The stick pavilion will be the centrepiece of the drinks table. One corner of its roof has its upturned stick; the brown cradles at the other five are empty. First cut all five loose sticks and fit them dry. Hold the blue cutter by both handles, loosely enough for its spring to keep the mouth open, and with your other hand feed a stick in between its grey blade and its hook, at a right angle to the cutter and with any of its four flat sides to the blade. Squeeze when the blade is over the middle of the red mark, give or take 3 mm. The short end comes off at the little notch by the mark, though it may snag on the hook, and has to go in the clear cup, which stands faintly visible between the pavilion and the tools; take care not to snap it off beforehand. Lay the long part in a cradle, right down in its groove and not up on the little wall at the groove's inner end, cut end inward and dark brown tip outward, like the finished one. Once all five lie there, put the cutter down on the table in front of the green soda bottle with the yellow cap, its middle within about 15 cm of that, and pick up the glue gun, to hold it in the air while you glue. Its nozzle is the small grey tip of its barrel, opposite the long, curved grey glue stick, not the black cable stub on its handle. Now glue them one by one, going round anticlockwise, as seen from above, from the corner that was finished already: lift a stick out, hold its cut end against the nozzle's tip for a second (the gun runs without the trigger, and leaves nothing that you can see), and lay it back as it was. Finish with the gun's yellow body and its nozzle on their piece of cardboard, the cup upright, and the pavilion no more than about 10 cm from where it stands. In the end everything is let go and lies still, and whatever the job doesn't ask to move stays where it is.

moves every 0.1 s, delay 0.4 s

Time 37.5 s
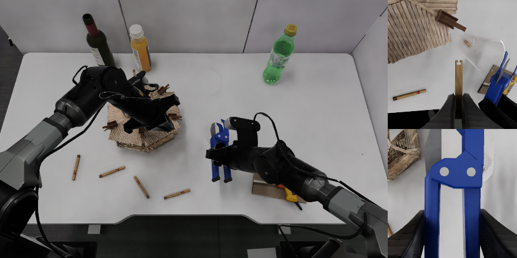C565 R519680319460583540591541505046 L484664329547588502585454526006

L463500494514521509495
L464500496513521510495
L465500498513521510495
L467501500512521511495
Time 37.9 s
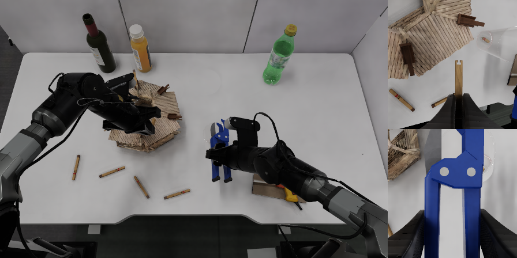C565 R519680319460583540591541505046 L472663327542591506591458498006

L468502501511522511495
L469503503510522512495
L469504504509522513495
L470506506508521513495
